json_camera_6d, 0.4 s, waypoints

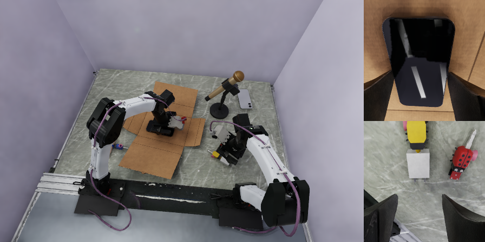R 229 161 893, -22 39 90, 55 -71 44, 61. L -109 36 1039, 20 54 82, -25 84 -49, 72. Camera 924, 2 -53 -85
{"right": {"position": [0.229, 0.161, 0.893], "rotation": [-0.803, -0.593, 0.059, 0.554, -0.706, 0.441], "gripper": 0.061}, "left": {"position": [-0.109, 0.036, 1.039], "rotation": [0.947, 0.103, -0.303, -0.248, 0.836, -0.490], "gripper": 0.072}}

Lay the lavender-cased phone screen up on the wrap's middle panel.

{"right": {"position": [0.226, 0.163, 0.896], "rotation": [-0.810, -0.584, 0.055, 0.540, -0.705, 0.459], "gripper": 0.062}, "left": {"position": [-0.110, 0.035, 1.039], "rotation": [0.946, 0.106, -0.305, -0.251, 0.835, -0.489], "gripper": 0.031}}
